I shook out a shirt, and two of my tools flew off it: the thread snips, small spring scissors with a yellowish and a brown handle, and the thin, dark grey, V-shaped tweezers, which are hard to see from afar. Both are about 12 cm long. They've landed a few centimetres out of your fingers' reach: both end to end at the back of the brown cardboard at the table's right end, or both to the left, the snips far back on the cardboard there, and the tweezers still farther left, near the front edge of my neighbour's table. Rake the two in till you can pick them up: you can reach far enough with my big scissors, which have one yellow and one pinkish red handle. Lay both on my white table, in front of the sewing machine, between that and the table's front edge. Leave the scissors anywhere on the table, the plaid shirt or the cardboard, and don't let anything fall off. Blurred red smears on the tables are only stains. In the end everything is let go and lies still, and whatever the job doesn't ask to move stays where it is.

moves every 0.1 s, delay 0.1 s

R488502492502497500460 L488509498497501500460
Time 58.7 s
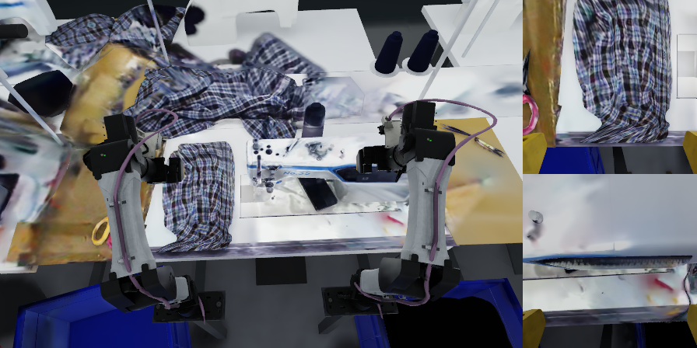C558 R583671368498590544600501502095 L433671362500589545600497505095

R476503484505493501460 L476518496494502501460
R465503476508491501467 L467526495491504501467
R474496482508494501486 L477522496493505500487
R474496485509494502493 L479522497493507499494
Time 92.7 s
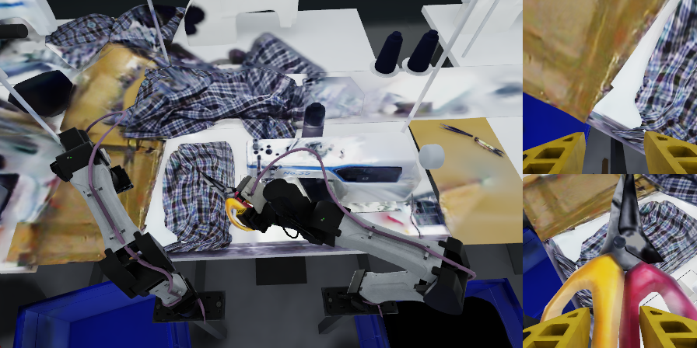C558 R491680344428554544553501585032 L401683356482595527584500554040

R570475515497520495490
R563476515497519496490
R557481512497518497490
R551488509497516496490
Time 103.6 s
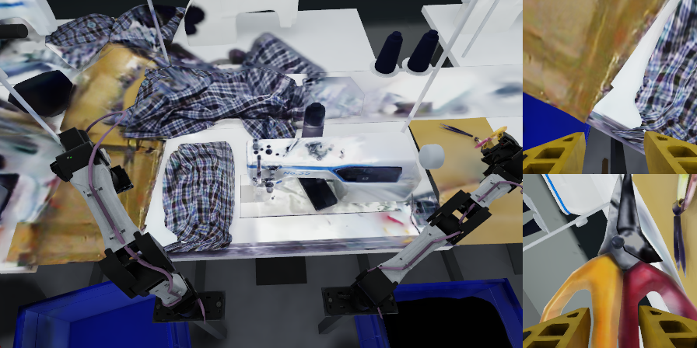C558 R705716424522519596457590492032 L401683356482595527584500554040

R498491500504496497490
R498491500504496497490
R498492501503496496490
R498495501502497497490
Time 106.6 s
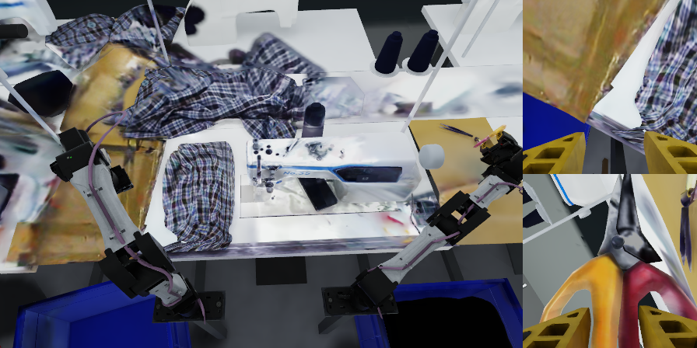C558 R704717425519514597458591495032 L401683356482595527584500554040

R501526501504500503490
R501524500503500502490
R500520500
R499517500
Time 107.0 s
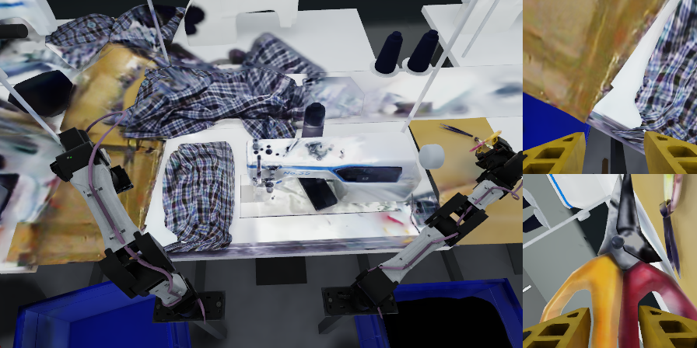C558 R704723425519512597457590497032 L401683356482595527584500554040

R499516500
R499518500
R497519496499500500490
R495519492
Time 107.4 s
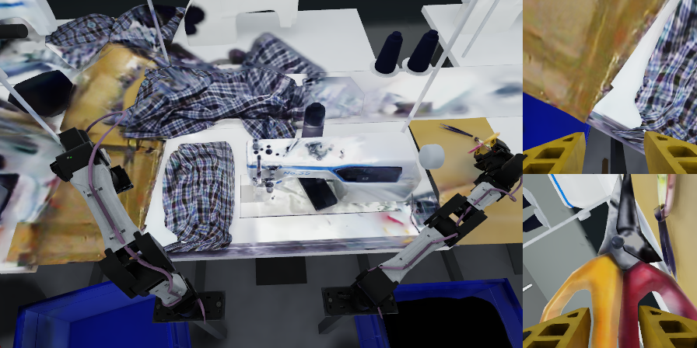C558 R704725425520511597457590498032 L401683356482595527584500554040

R491513483496499498490
R489503475494499499490
R486502465491499499490
R485502458490499498490
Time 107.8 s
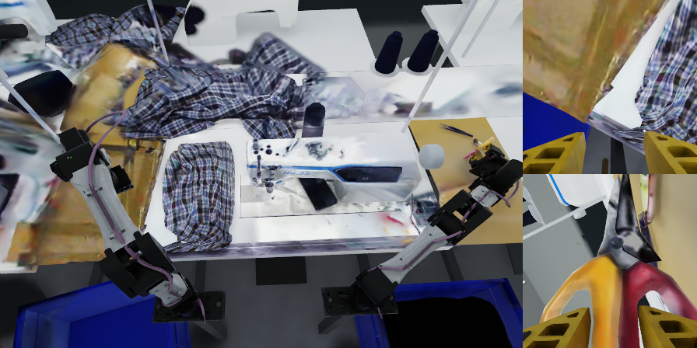C558 R701729421519512597462592496032 L401683356482595527584500554040

R484502454489499497490
R483503453489499497490
R481504454490498498490
R480504454492498499490
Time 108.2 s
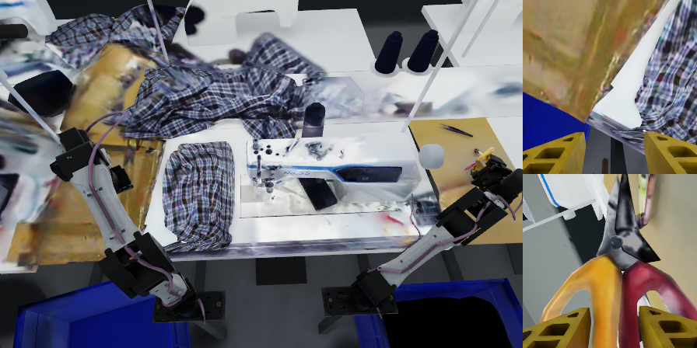C558 R696729408520520596467594487032 L401683356482595527584500554040

R480504454494498501490
R479505454496499502490
R480505456497499503490
R481505461498499504490
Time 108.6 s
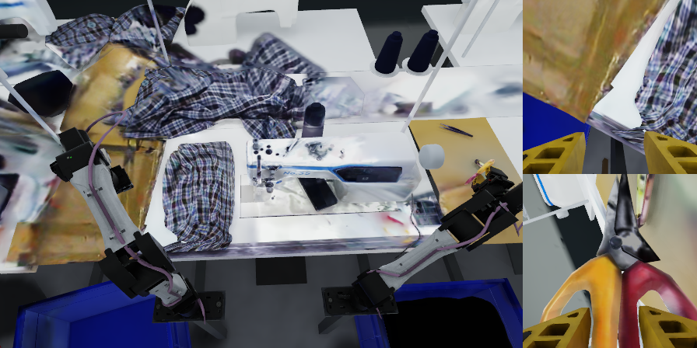C558 R691728393520524595471594482032 L401683356482595527584500554040

R483505468499499505490
R486504478499499505490
R487504481499499505490
R487505482499499505490
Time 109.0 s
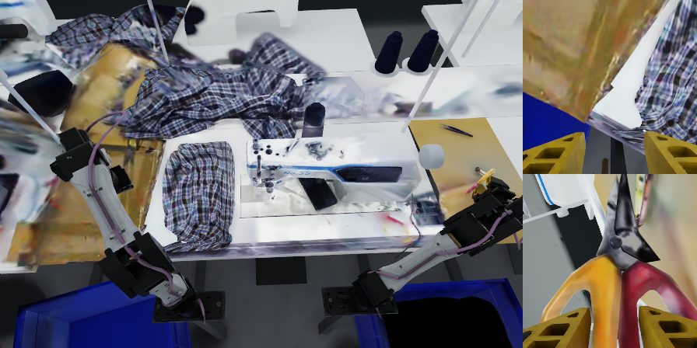C558 R689729386520524595472594482032 L401683356482595527584500554040

R487504481499499506490
R488504482499499506490
R488504484498500506490
R488504484498500506490
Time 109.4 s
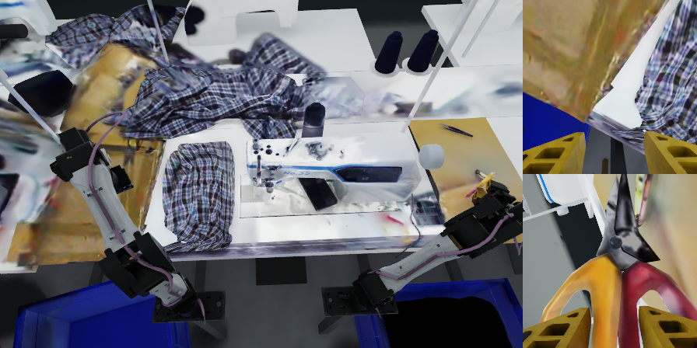C558 R688729383520524595472594482032 L401683356482595527584500554040

R487504484498500506490
R488504484499500506490
R489504487499500507490
R490504490499500507490
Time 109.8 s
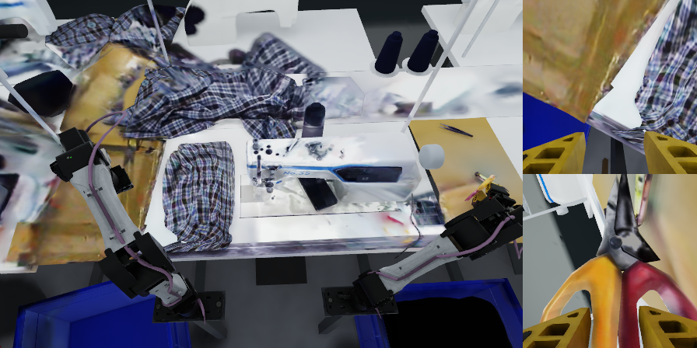C558 R687729380520524595473595482032 L401683356482595527584500554040

R491504493499500507490
R491504493499500507490
R491504493499500507490
R491504493499500506490
R492504494499500506490
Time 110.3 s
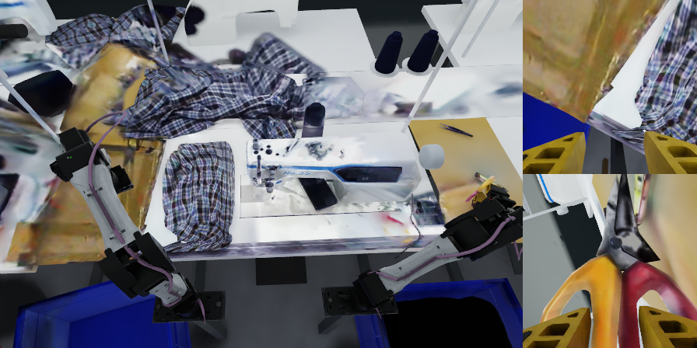C558 R686728379520524595472594482032 L401683356482595527584500554040

R494505496499500505490
R496505498499500505490
R497506499499500504490
R497506500499500504490
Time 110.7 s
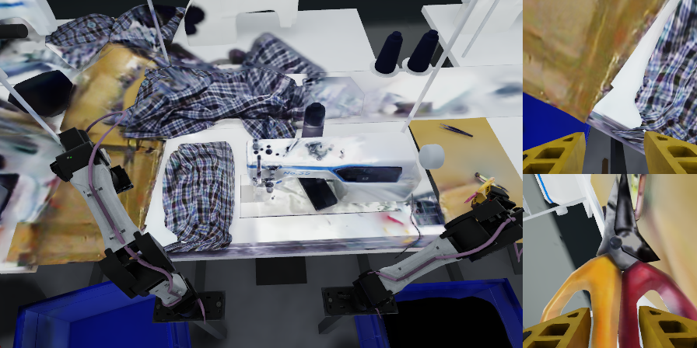C558 R685728378519524595470594482032 L401683356482595527584500554040

R498506500499500503490
R498506500499500503490
R498506500499500503490
R498506500499500503490
R498506500499500503490
R498505500
R498505500
R498504500
R498504500
R498504500
R499504500
R499504500
R499504500
R499504500
R499504500
R499504500
R494504486
R489505473
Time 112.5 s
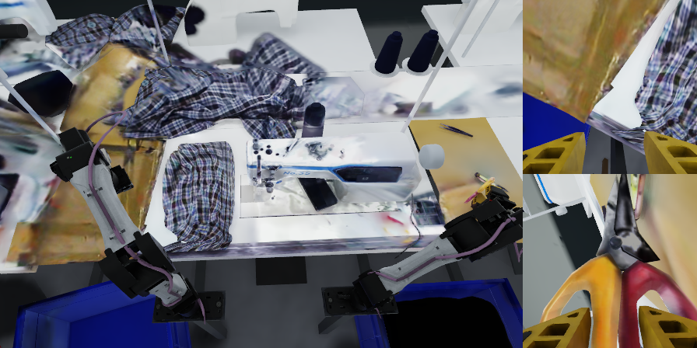C558 R685728378519525595470594482032 L401683356482595527584500554040

R484506461
R486507456
R488506455
R490502457500501495490
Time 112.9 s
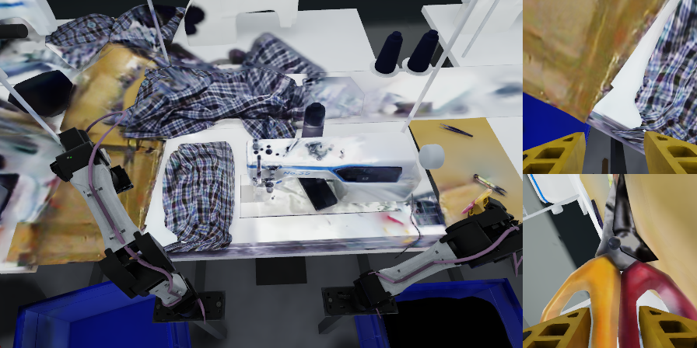C558 R679730367516525595464592482032 L401683356482595527584500554040

R490500458499501494490
R491501458499501494490
R495501465498502494490
R497501471498502493490
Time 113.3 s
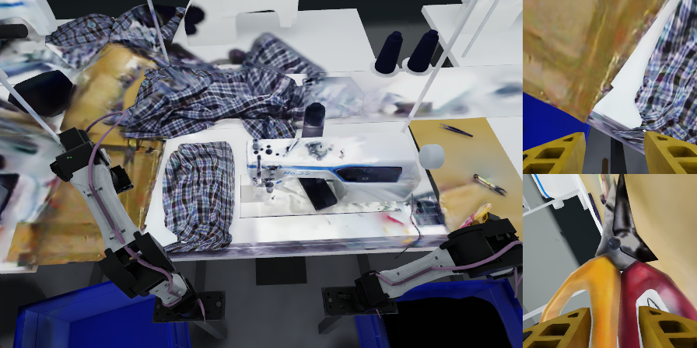C558 R673730353515523596463592483031 L401683356482595527584500554040

R499501476497502493490
R500501477497502493490
R504497484497503493490
R507493490497503493490
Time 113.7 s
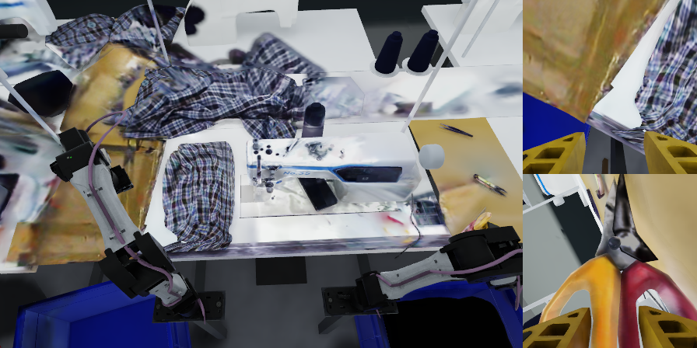C558 R670730347513523596463591484031 L401683356482595527584500554040

R510489495496504492490
R513485497496503491490
R515482498497503490490
R517480499497503489490
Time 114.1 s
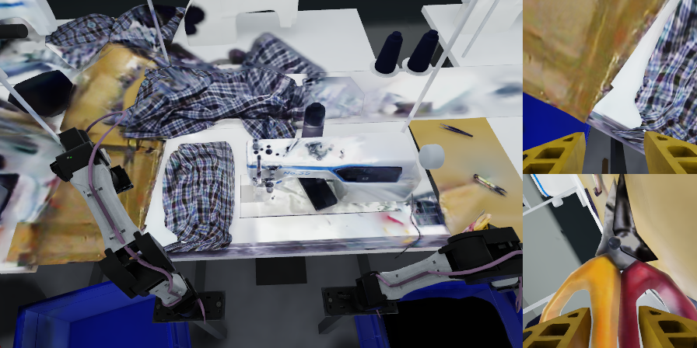C558 R669729346513524596459590483031 L401683356482595527584500554040

R518477500497503488490
R520474500497503487490
R521467501498503486490
R522460502498503484490
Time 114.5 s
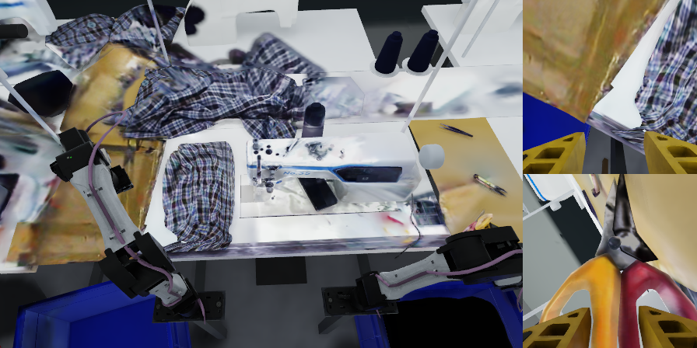C558 R669728346513526596455587482031 L401683356482595527584500554040

R523451502498502482490
R525444503499501480490
R524447503500500478490
R522452504501499476490
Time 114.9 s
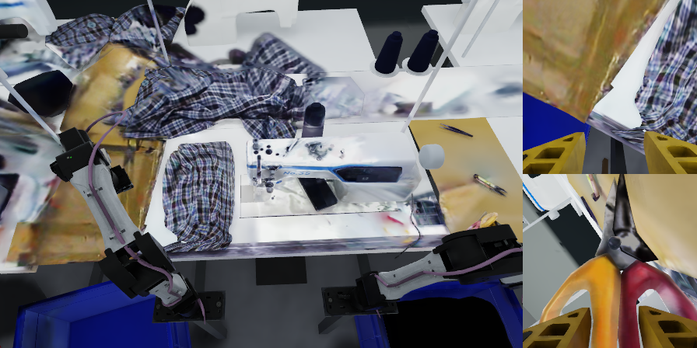C558 R670724345514530594448583481031 L401683356482595527584500554040

R519460504501499475490
R520462504502499475490
R520462504502498474490
R520461505502498473490
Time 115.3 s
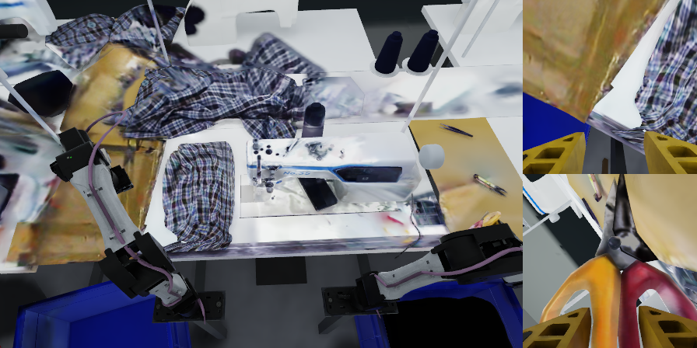C558 R670722345514531594446582481031 L401683356482595527584500554040

R520463504502498473490
R517469504502498476490
R514479503502498482490
R510489502501499487490
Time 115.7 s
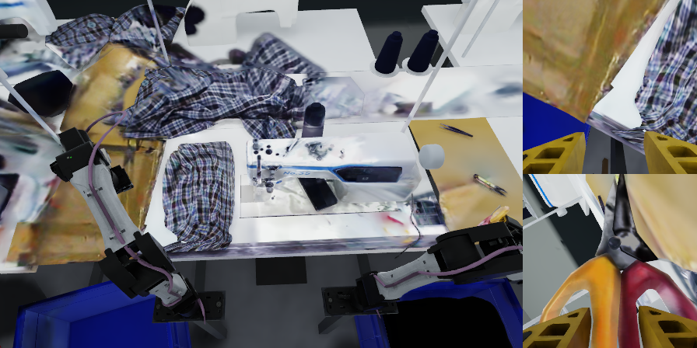C558 R674714346518528594460590481031 L401683356482595527584500554040

R507494502501499491490
R504497501501499494490
R503498501501500496490
hold
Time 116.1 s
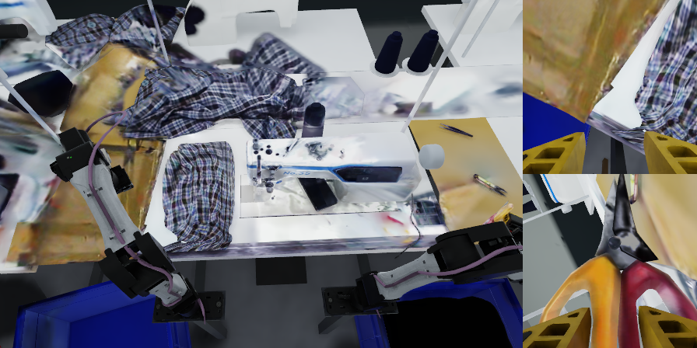C558 R676713346519526595467593481031 L401683356482595527584500554040

hold
R499503500
R498504500500500503490
R497505500500500504490
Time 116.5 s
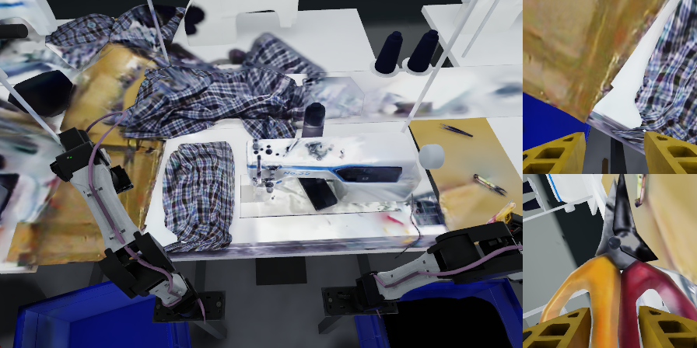C558 R677712346520525595470594482031 L401683356482595527584500554040

R497505500500500503490
R497505500500500503490
R497505500
R498504500
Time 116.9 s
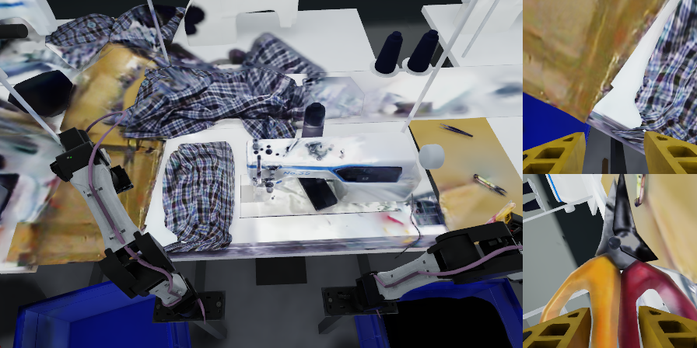C558 R676712346520525595469593482031 L401683356482595527584500554040

R498503500
R499503500
R499503500
R499502500
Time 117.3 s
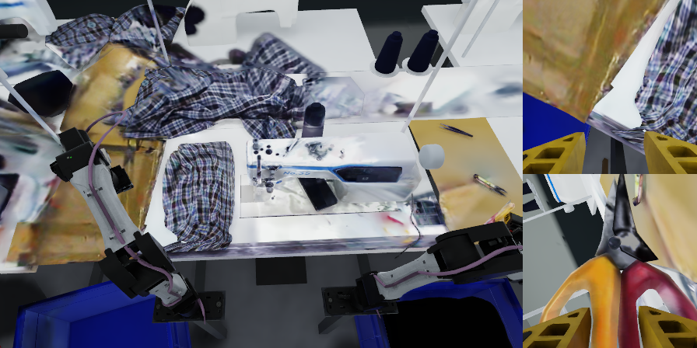C558 R676712346520525595468593482031 L401683356482595527584500554040

R499502500
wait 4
R506500513499501501490
R511499527498501502490
R517498539497502503490
R524493542497505501490
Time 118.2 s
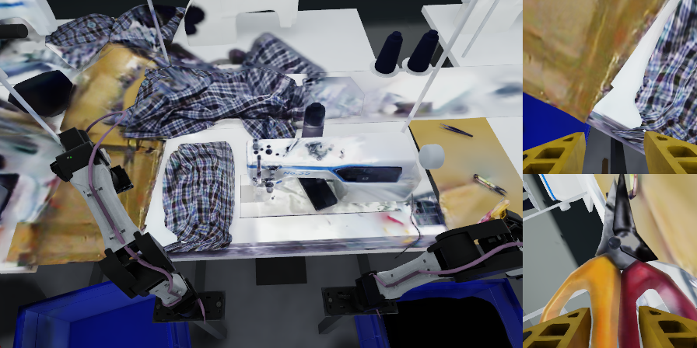C558 R675714352516527595463591480031 L401683356482595527584500554040

R529490539496507499490
R532489537496508498490
R533490537496509499490
R532491537496509499490
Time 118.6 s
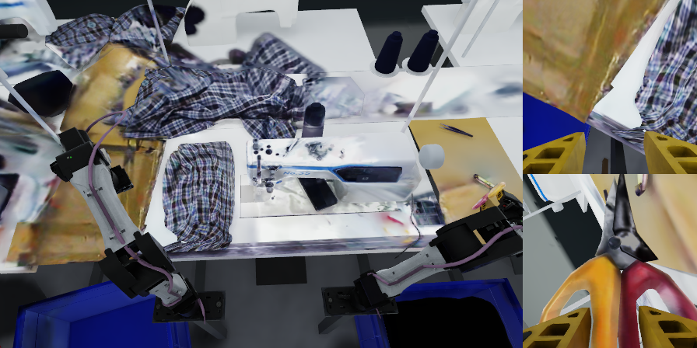C558 R680713368515531594460589477031 L401683356482595527584500554040

R530493538496509500490
R530493538496509501490
R526502529496509501490
R523510520497508501490
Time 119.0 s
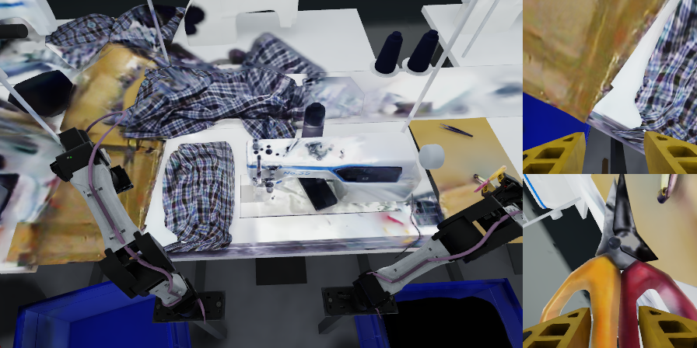C558 R684713380517533593458588476031 L401683356482595527584500554040

R518518507497507500490
R517520501498507498490
R516512499499506496490
R515506499500505494490
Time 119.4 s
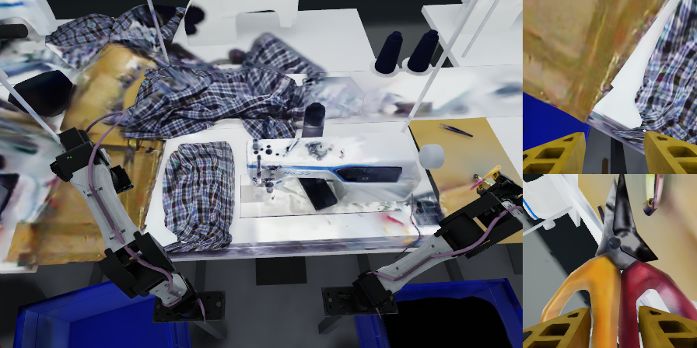C558 R686720384517537591453584474031 L401683356482595527584500554040

R513505499501504494490
R511508499501504495490
R510510499500504495490
R510511498500504495490
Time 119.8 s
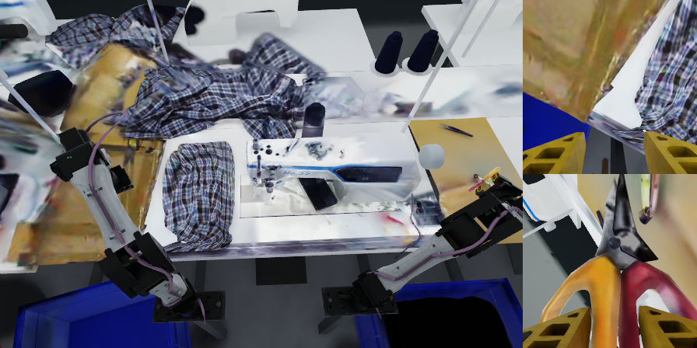C558 R687724384518537591453585475031 L401683356482595527584500554040

R509508494500504495490
R507508490500504496490
R501507478499504497490
R496506468499503498490
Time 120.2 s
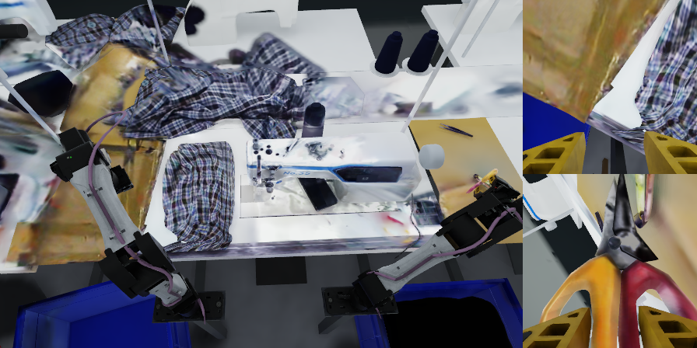C558 R686725384519534592457587476031 L401683356482595527584500554040

R491505460498503500490
R490504454497504501490
R490504453497505501490
R490504454497505501490
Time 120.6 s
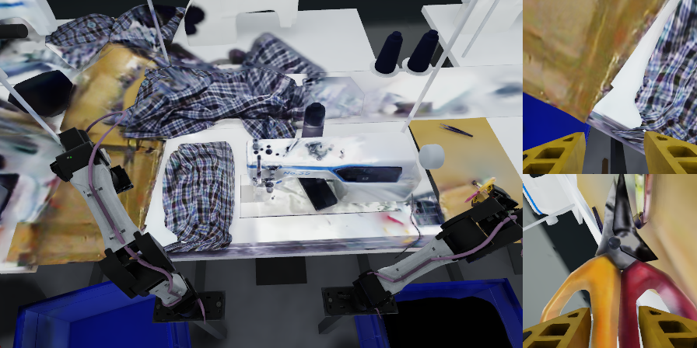C558 R682725375519533593459588477031 L401683356482595527584500554040

R489504455497504501490
R489505456497504501490
R488505456497504502490
R487505456496504502490
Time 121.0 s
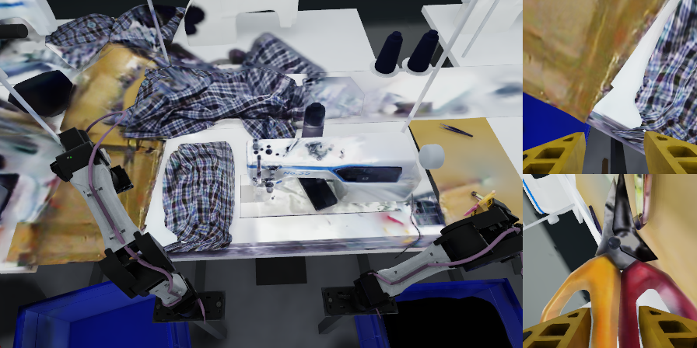C558 R677726361520532593459589478031 L401683356482595527584500554040

R487505459496504502490
R488505461496504502490
R491503470496503503490
R494501477497503503490
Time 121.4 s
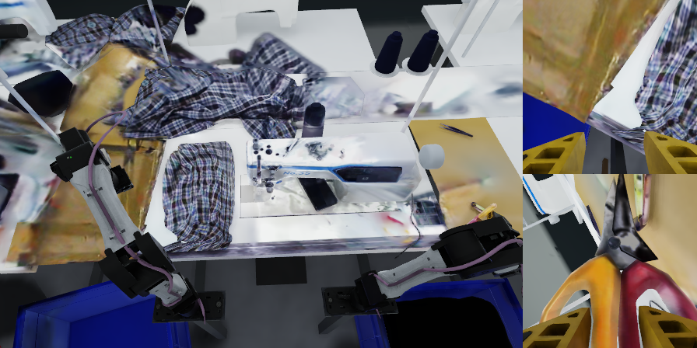C558 R673726352521532592459589478031 L401683356482595527584500554040

R498497485497503503490
R500493490497503502490
R502489492497503502490
R505486494497503501490
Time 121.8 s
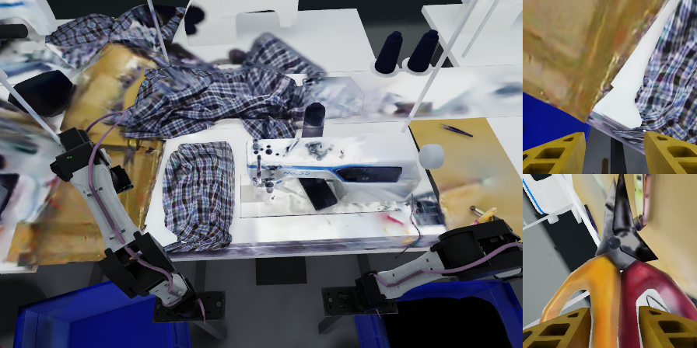C558 R672725349520533592458588478031 L401683356482595527584500554040

R507482495497504501490
R509479495497504499490
R511471496498504498490
R513464497498503497490
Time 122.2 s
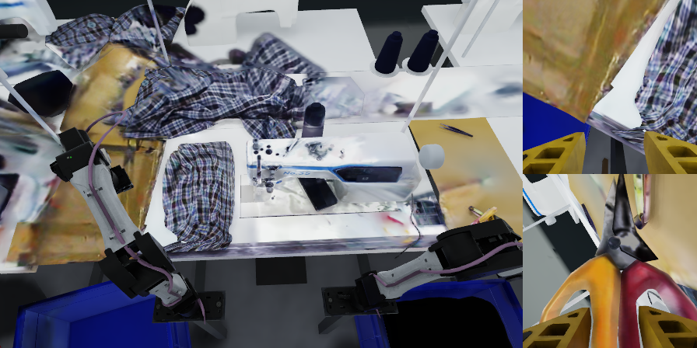C558 R671724349518535592454586477031 L401683356482595527584500554040

R514456498499503495490
R514451498499503495490
R511461497498503495490
R509472496498503496490
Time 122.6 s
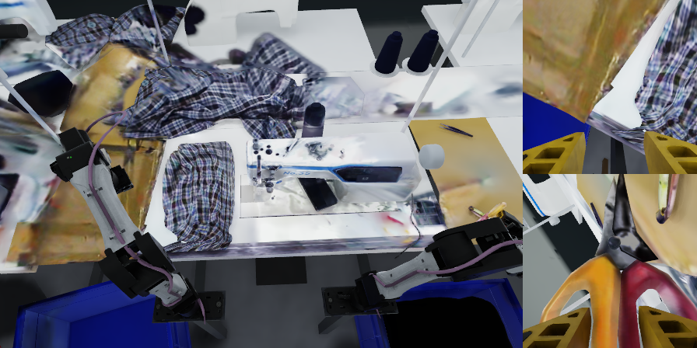C558 R674714349519535592454586477031 L401683356482595527584500554040

R507482495498503496490
R506486495498503496490
R507485495498503495490
R508484496499503495490
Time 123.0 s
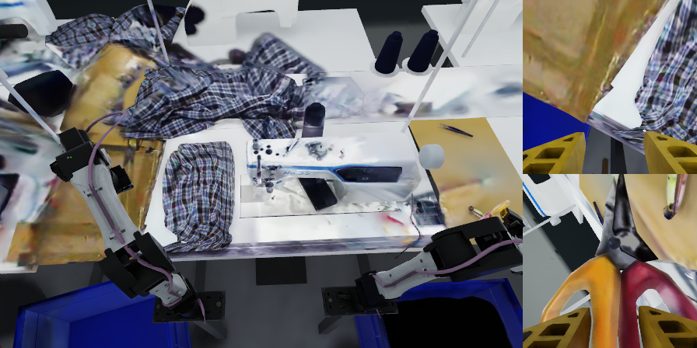C558 R674714349519536591452585477031 L401683356482595527584500554040

R507484497499503494490
R506486498500502495490
R504492499500501497490
R503497500
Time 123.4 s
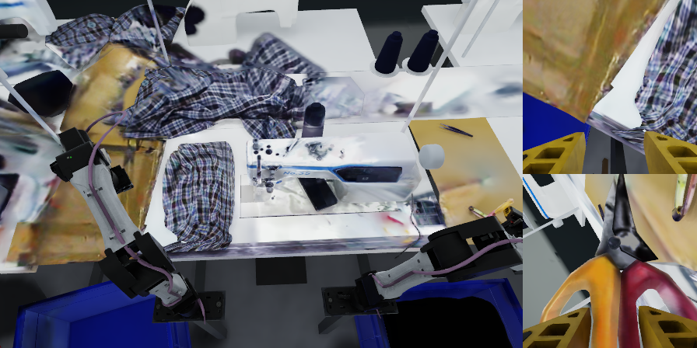C558 R675710349521536591455586476031 L401683356482595527584500554040

R502501500
R501502500
hold
hold
R500502500
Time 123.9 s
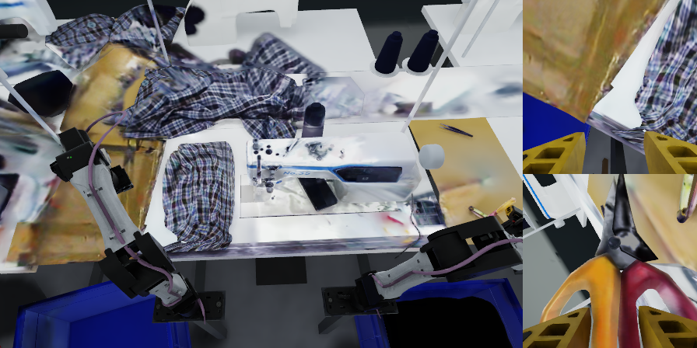C558 R675709349522536591456587477031 L401683356482595527584500554040

R500502500
R500502500
R500502500
R500502500
R500502500
R500501515
R501501530501499501490
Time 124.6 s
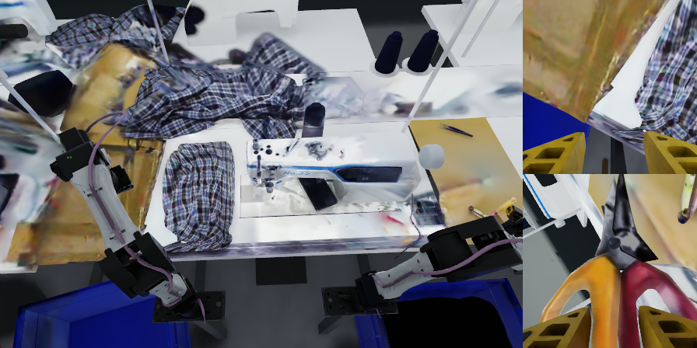C558 R676709349522535591457587477031 L401683356482595527584500554040

R502500541502498501490
R502501549502497501490
R505501547
R507500544502501500490
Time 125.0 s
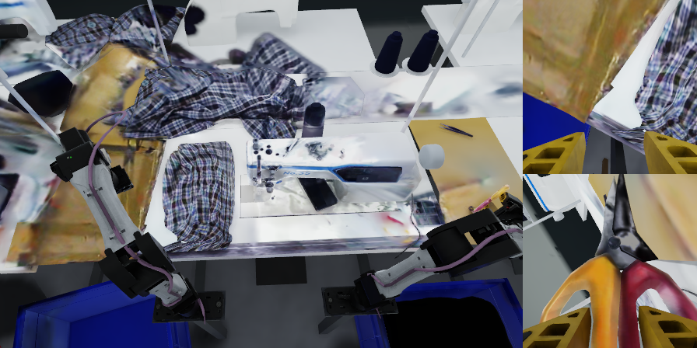C558 R675709361519534592457587477031 L401683356482595527584500554040

R508499544502501500490
R508499545502501500490
R508499545502501500490
R507499545502501500490
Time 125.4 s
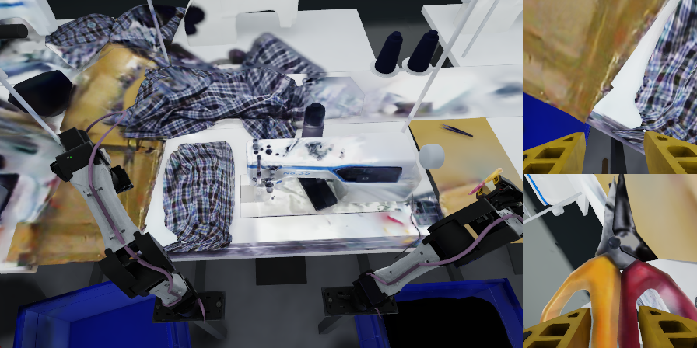C558 R676708378516532593457587478031 L401683356482595527584500554040

R507499545502501500490
R507500546502501500490
R506500546502501500490
R506500546502501500490
